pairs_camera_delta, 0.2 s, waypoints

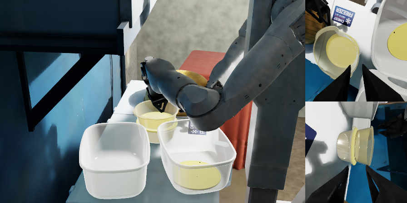R 139 27 1835, -80 41 -45, -13 -84 -53, 45. L 34 28 1614, 20 75 63, 28 57 -77, 29. Camera 916, 0 -90 -43

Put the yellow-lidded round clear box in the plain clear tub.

R: position x=-10 y=+3 z=-1 rotation rx=-1.1 ry=+0.8 rz=+0.4 grip=+1 | L: position x=+10 y=+11 z=+10 rotation rx=-0.5 ry=+0.9 rz=+0.2 grip=+1
